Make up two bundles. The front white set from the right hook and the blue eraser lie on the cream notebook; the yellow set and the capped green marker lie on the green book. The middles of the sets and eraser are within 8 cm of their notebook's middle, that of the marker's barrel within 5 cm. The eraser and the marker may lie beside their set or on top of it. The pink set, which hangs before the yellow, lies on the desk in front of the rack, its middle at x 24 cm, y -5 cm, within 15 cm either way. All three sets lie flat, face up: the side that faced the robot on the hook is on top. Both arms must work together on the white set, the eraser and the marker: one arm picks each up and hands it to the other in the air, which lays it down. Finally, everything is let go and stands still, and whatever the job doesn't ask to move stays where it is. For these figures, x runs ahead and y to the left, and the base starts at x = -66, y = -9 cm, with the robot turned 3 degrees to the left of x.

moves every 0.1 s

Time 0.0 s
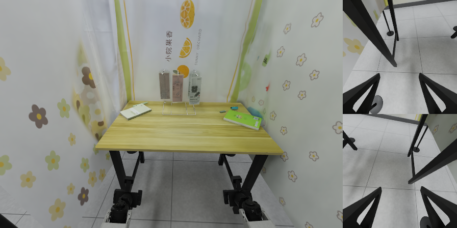C530 R584686363507562578599488500089e576652211 L443684361492562578599513500089e451652210 E500531

R500493500e500493500 L500493500e500493500 E500501
R498485500e500486499 L500484500e501486500
R498479500e499480499 L500478500e501480500
R499477500e499478499 L500477500e501478500
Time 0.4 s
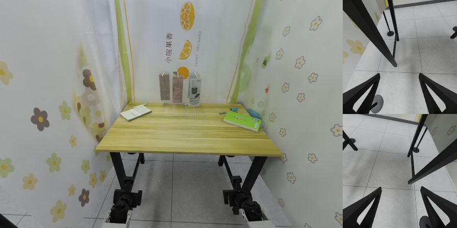C531 R587692367507562578599488501089e579658216 L446690365492562578599513500089e454658214 E500531

R499476500e500477499 L499476500e500477500
R499476500e500477499 L499476500e500477500
R499476500e500477499 L500476500e500477500
R499476500e499477499 L500476501e501477500
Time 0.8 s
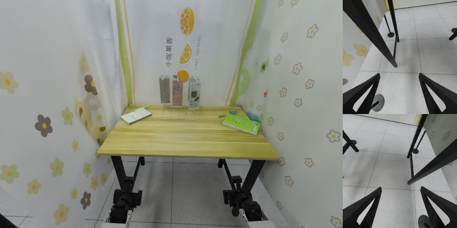C530 R584688365506562578599488501089e577655214 L443687362491562578599513501089e452655211 E500531

R499476500e499477499 L500476501e501477500
R498477500e500477499 L500476500e500477500
R499476500e500477499 L500476500e500477500
R500476500e500477499 L500477500e500477500
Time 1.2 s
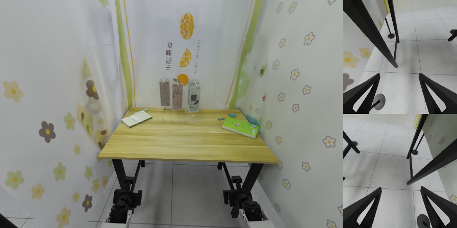C530 R582688368507562578599488500089e573655217 L441686367492562578599513499089e448655216 E500531

R499477499e499477499 L500476500e501477500
R498477499e500478499 L500476500e500478500
R498477500e500478499 L500477500e500478500
R499476500e500477500 L499477500e500477500
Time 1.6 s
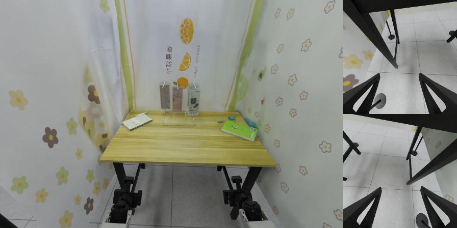C530 R585687363507562578599488500089e577654212 L444686362492562578599513500089e452654211 E500531

R499476500e499477500 L500476500e501477500
R499476500e499477499 L500476500e500477500
R499476500e499477500 L500477500e500477500
R499476500e500477499 L499476500e500477500
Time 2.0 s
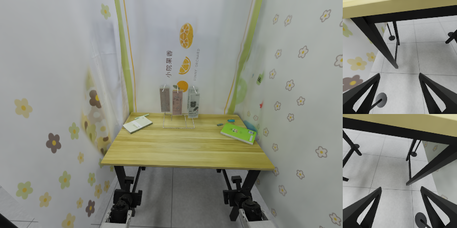C531 R587690364506562578599488501089e581657213 L447688362491562578599513501089e456657211 E500531

R498476500e500477499 L500476500e501477500
R499476500e500477499 L500477500e501477500
R499476500e500477499 L500476500e500477500
R499476500e500477499 L500476500e500477500
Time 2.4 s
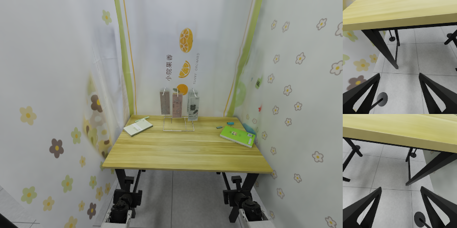C530 R587689367506562578599488502089e581656215 L446687363491562578599513501089e456656212 E500531

R499476500e499477499 L500477500e500477500
R499477500e499477499 L500477500e500477500
R498477499e500477499 L499476500e500477500
R498476500e500477499 L499476500e500477500
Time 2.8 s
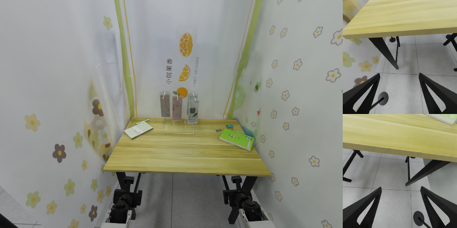C531 R587691363507562578599488500089e579658211 L446689361492562578599513499089e454658210 E500531

R499476500e499477500 L500476500e500477500
R499476500e499477499 L500477500e501477500
R498476500e500478499 L500477500e501478500
R499476500e500478499 L500476500e500478500
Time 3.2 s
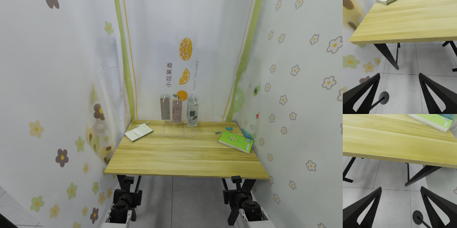C530 R587689364506562578599488501089e580655213 L446687361491562578599513500089e455655210 E500531

R500477500e500477499 L500476500e500477500
R499477500e499477499 L500476500e500477500
R499476500e500477499 L500476500e500477500
R498477499e500477499 L499476500e500477500
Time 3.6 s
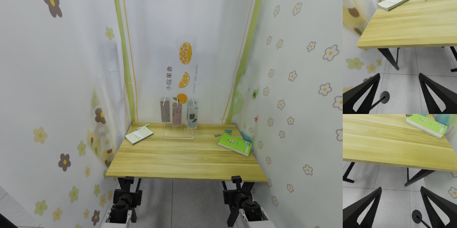C531 R585690361507562578599488501089e578657209 L444688358491562578599513500089e453657207 E500531

R499476500e500477499 L500476500e501477500
R499476500e499477499 L500477500e501477500
R499476500e499477499 L500477500e500477500
R498476500e500477499 L500476500e500477500
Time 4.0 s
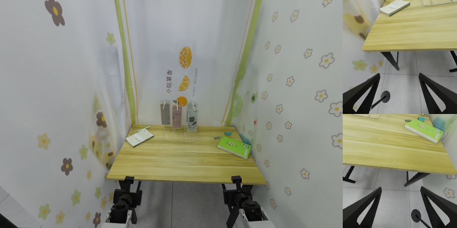C531 R586689364506562578599488501089e580656213 L446687361491562578599513501089e455656210 E500531

R498476500e500477499 L500476500e500477500
R499476500e500477499 L500477500e500477500
R499476500e499477499 L499477500e500477500
R499476500e499477499 L500476500e501477500
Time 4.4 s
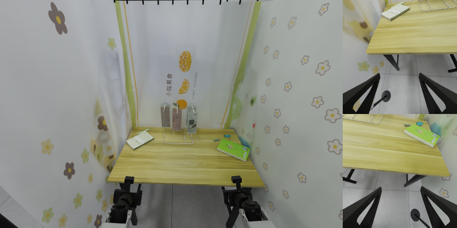C531 R583690364506562578599488501089e576657213 L443688361491562578599513500089e452657210 E500531

R499482500e499483499 L500481501e501483500
R498489500e500490499 L500489500e500490500
R498494500e500495499 L500495500e500495500
R499497499e500497499 L500498500e500497500
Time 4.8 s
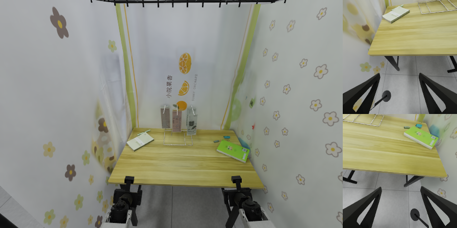C531 R584690364507562578599488501089e577657213 L443688362491562578599513500089e452657211 E500531

R499497500e499497499 L500498500e500497500
R499497500e499497499 L499498500e501497500
R499497500 L499498500
R499497500
R499497500
R500497500
R500498500
hold
hold
hold
hold
hold
hold
hold
L500498500
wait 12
R496493497503499501500 L502493497503501499500
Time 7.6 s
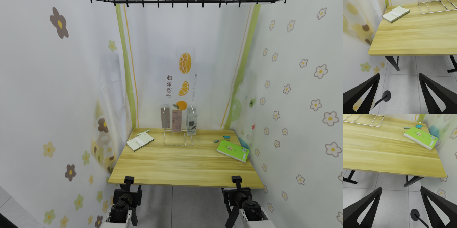C531 R584690364506561579599488501089e577657212 L444688362491561579599513500089e452657210 E500531

R491487494505497502500 L503488494505503498500
R480475485511493504500 L505476487511506496500
R471465479516491506500 L505470479516508494500
R465460473519489507500 L504462473520510493500
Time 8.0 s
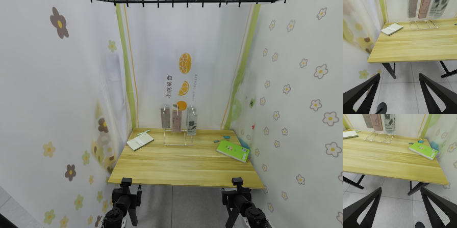C531 R575678359495545589599494509089e578656203 L447676358503545589600507493089e450656201 E500531

R464460471520489507500 L507461470520511493500
R464457471520489507500 L509459470521512493500
R463457471520489507500 L509458471521512492500
R467460474518490506500 L507464474518510493500
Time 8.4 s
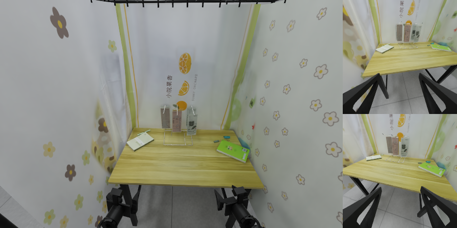C531 R560661349477516596597499523089e578654189 L450659347522515596597501477089e445653186 E500531

R471465477516491506500 L505469478516508495500
R481476484511494504500 L504478485511505496500
R488485490507496502500 L503485491507503497500
R495492495503498501500 L501492496503502499500
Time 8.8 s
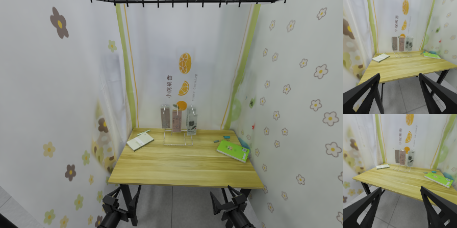C531 R553653343469502595595500531089e578652183 L452652342529501596596500471089e444651181 E500531

R498495498 L500496498
R499497499 L499498499
R500497500 L499497499
R499497500 L500497499
R499498500 L500498499
R500498500
R500498500 L499498500
R500498500 L500498500
L500498500
hold
R500498500
R500498500
hold
R500498500
R500498500
R500498500
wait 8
B505500501
B510500501
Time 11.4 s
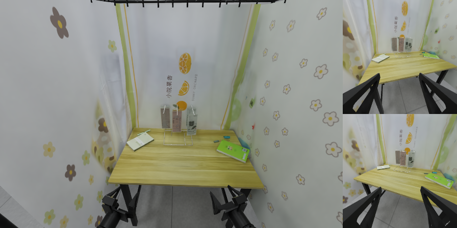C531 R553652343469501595595500531089e579652183 L452651341530500595595500470089e444651181 E500531

B515500500
B518500499
L500498500 B520500499
B520500499
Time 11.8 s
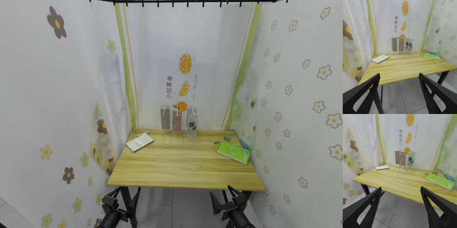C530 R556653343469501595595500531089e580653182 L455652342531500595595500469089e445652181 E500531

B520500499
L500498500 B520500500
B520500499
B520500499
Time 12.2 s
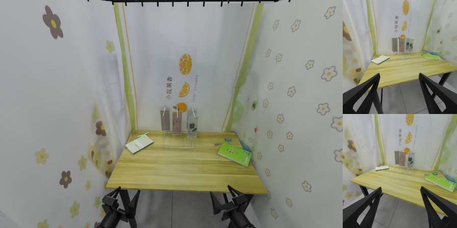C530 R555655340469501595595500531089e580656180 L454655339530500595595500470089e445654178 E500531

B520500499
B520500499
B520500499
B520500499
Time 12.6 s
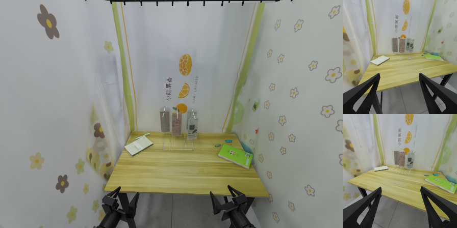C531 R555653341468501595595500532089e581653181 L454652339530500596596500470089e446652179 E500531

B519500499
B519500499
B519500499
B520500499
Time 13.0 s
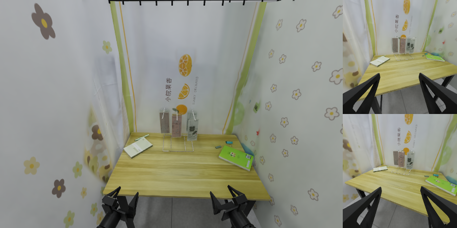C531 R552651343469501595595500531089e578651183 L451650341530500595595500470089e442650180 E500531

L500498500 B520499499
B520499499
B520499499
B520499499
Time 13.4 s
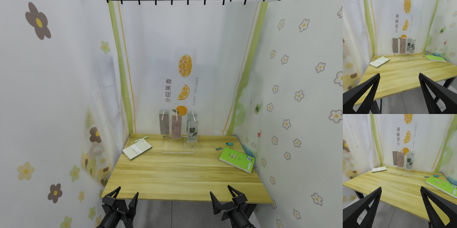C531 R558656345469501595595500531089e582656184 L457655344531500595595500469089e447655183 E500531

B520499499
B520499499
B520499499
B520499499
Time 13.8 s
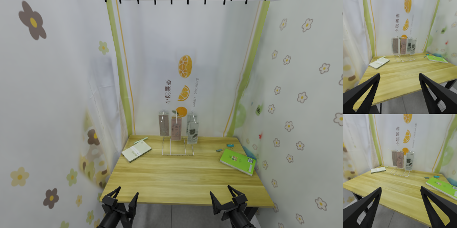C531 R554653341468501595595500532089e581653181 L453652338529500596596500471089e446652178 E500531

B520499499
B520499499
B520499499
B520499499
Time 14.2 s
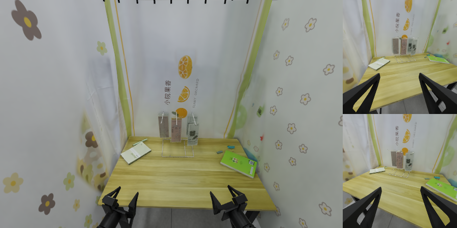C531 R556652339470501595595500530089e580653178 L455652338531500595595500469089e445651177 E500531

B520499499
B520499499
B520499499
B520499499
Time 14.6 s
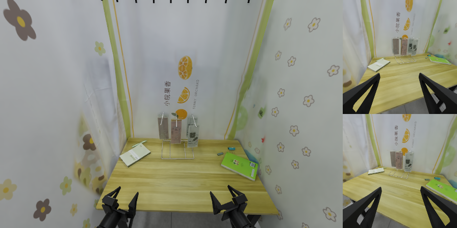C530 R555650344468501595595500532089e583650184 L455649341529500596596500471089e448649180 E500531

B520499499
B520499499
B519499499
B519499499
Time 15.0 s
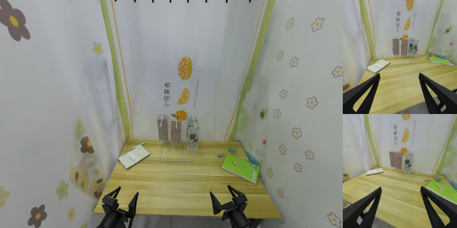C530 R554654340467501594594500533089e583655180 L454654337528500596596500472089e448654176 E500531

B519499499
B520499499
B520499499
B520499499
